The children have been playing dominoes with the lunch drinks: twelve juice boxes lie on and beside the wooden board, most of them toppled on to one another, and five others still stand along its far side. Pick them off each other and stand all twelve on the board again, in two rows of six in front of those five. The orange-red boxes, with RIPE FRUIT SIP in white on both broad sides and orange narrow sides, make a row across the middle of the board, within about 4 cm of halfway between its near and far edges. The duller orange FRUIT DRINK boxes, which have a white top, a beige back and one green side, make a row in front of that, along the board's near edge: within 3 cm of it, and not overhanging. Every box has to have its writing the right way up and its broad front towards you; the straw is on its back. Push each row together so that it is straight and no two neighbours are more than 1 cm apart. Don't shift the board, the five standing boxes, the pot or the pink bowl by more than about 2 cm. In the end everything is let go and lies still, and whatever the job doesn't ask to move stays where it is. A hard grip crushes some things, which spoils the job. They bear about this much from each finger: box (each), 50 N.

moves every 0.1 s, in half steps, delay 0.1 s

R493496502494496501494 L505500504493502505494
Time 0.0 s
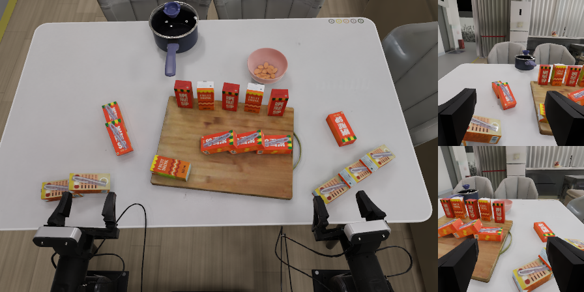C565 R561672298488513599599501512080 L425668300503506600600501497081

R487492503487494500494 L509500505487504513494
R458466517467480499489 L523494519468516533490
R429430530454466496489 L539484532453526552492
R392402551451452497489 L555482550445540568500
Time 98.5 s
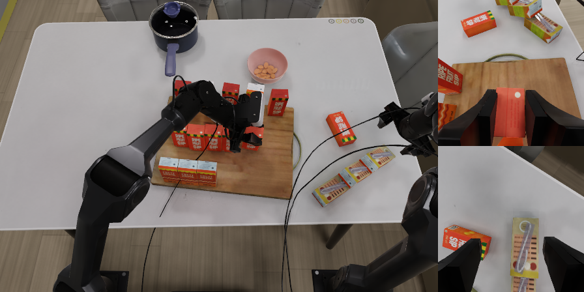C565 R612691345506598519554513417072 L524687343567574495483510402029

R517536473484498495500 L518450491495496483500
R514534473484498495500 L519450490497496482500
R514534473484498495500 L519448490497498482500
R512528476487498494500 L516452490497498485500
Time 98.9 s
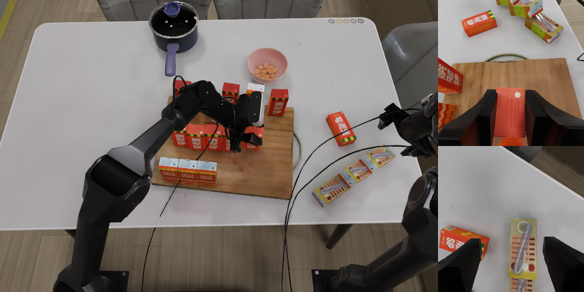C565 R613692344507598517554511417072 L524687343567574495483509402029

R510518485491500495500 L515458491497498487500
R506508492 L511472493499498492500
R503502497 L505486497
L501496498
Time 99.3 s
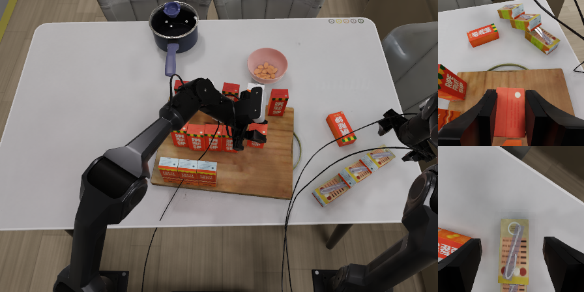C565 R614695342509599513555506416072 L526681343572570496485510402029

hold
L498504499
hold
hold
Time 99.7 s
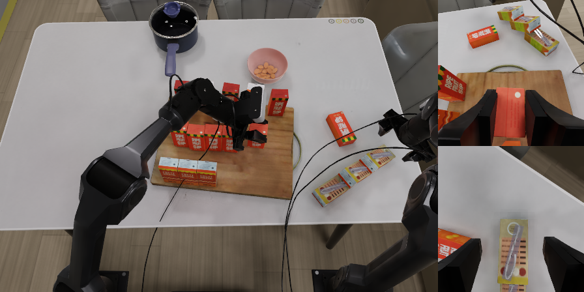C565 R614695342509599512554506416072 L526681342572569496485509402029

hold
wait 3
R500516500497500503500 L490506502497498500500
R500534500493500505500 L481512505495496503500
R500562500485500509500 L471526504492496504500
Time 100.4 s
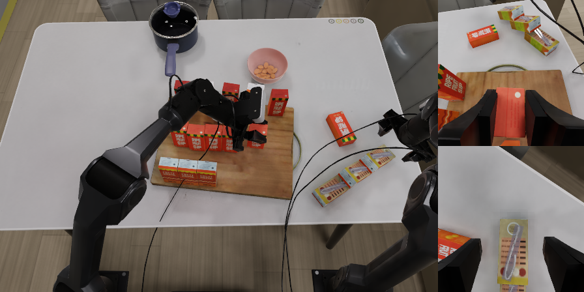C565 R614696341508599512554505416072 L526682342572570496486509401029

R500580500481500510500 L464534507491496505500
R502570501484502510494 L471546504489498507500
R500552503489502507494 L480550502491500508500
R502526504495500503489 L490548500492502507500
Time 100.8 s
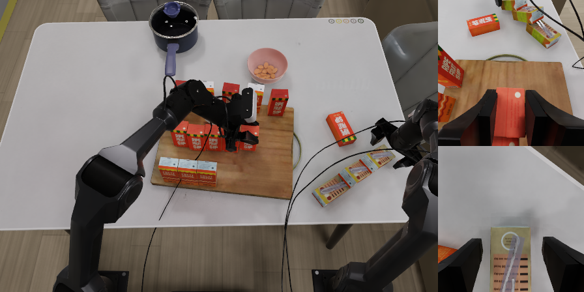C565 R614709341503600502554500416069 L521686344570571495489504401029

R501508506499500502489 L494548498492502507500
R501498506500500500489 L497540495493504505500
R502494504500500500489 L497532495495504503500
R500494503500500500489 L497522495496504505526
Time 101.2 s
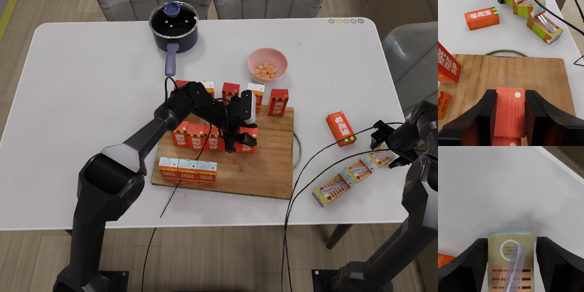C565 R614711341502600500554499416052 L520689344569572494489502401029

R500494503500500500489 L495516496497502503526
R499480502503500500489 L487492497500500500515
R499466502507500498489 L478470498504498498500
R488440508515498497489 L481464498513500503500
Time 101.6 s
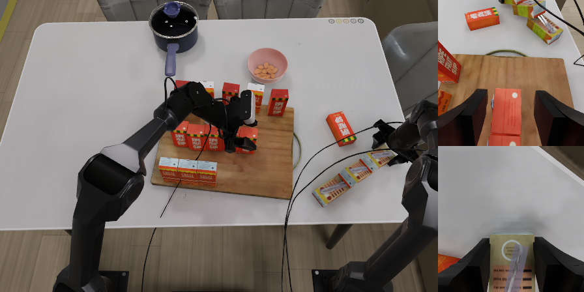C565 R615711341503600501554499416043 L520688344570571495490502401053

R477416512521496496494 L490472497522504508500
R435412517525490507494 L509472489546514519500
R394418520525486517494 L525472479568524530500
R348434519522478530505 L550470471593536537500
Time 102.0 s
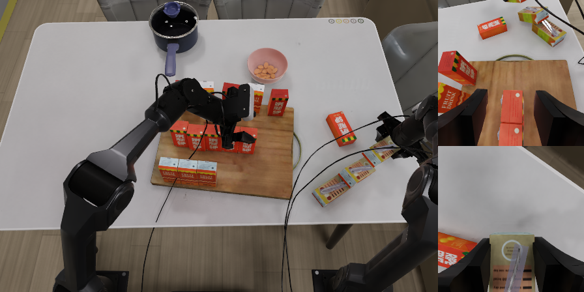C565 R611699343504599511555507417042 L519678344568573507488520403053

R322446516520474539500 L563472474607542540500
R309474510513472547500 L585498471611550538500
R306498507508472550500 L602520470611558538500
R320524503499476548500 L611546459600560532500
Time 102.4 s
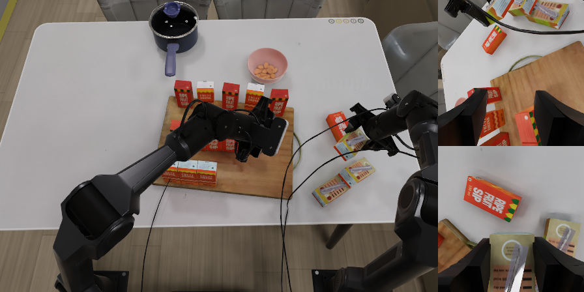C565 R584692346482597519562526426043 L531673336559574531459561432053

R338538500493482546500 L615560454588560528500
R390536499494490533500 L582562469559544522500
R433528500494496523500 L551550485537528515500
R468512502499500514500 L526528500524516509500
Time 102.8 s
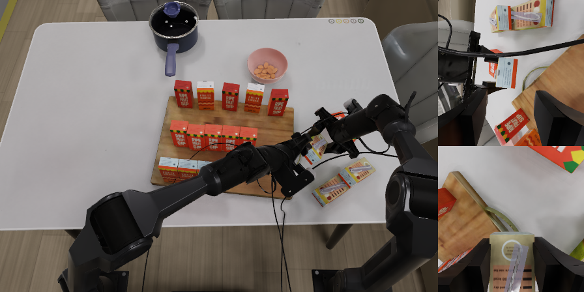C565 R562698345463592513564536432043 L546681327560569540436572473053

R477502502500500510500 L516514513519510505500
R480498499500500510500 L511510514516508503500
R483496499500502510500 L513510513516506503500
R483498499500502510500 L513510513516506503500
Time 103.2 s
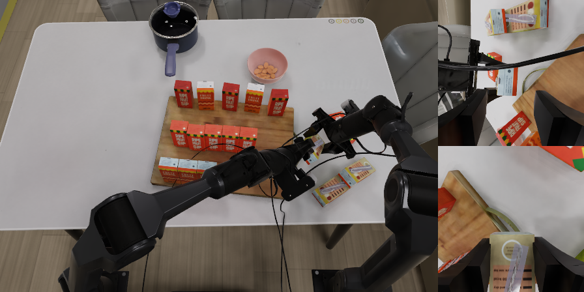C565 R561699346462592513564536432043 L546682326560569540434571476053

R483498499500502510500 L513510513514506501500
R486498499499500507500 L511506509512506502500
R490498500 L508502506507504501500
R494500498 L505498504506504499500
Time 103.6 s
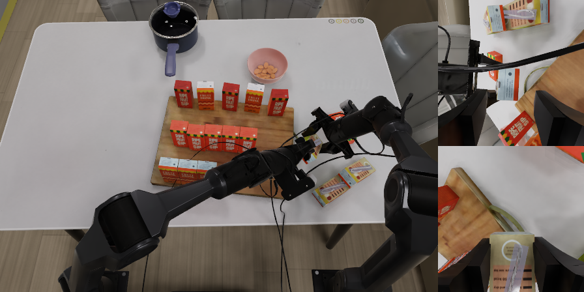C565 R559699346459590514562539432043 L547684328560568542433571480053

R497500497 L503496503
R497500497 L502496501
R498500496
hold
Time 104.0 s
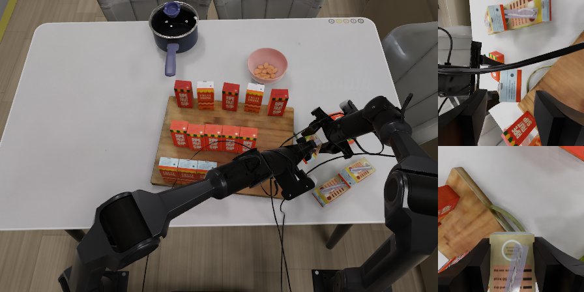C565 R559699346459590514562539432043 L548683328561567542433572483053

hold
hold
hold
hold
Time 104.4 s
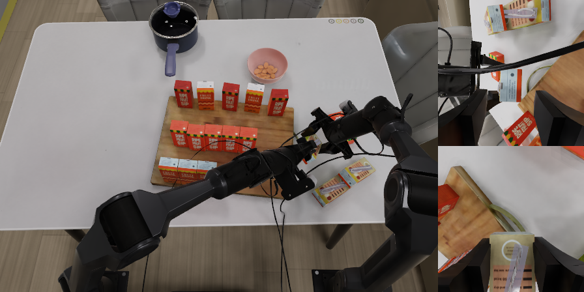C565 R559699346459590514562539432043 L548683328561567542432572484053

hold
L511510506
L523520513
L538534523
L547540531
L538528526501498498494
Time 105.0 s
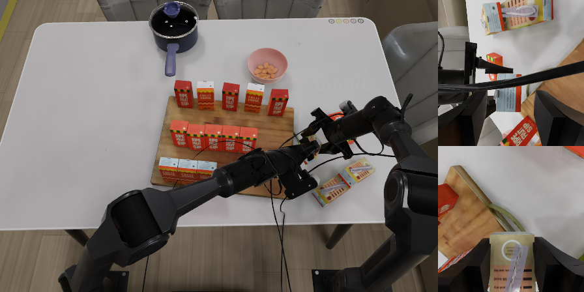C565 R559699346458590513562539432043 L552688330561567542432571483053

L523516519501498498494
L511500512501498498489
L507490508501498498489
L503486505501498498489
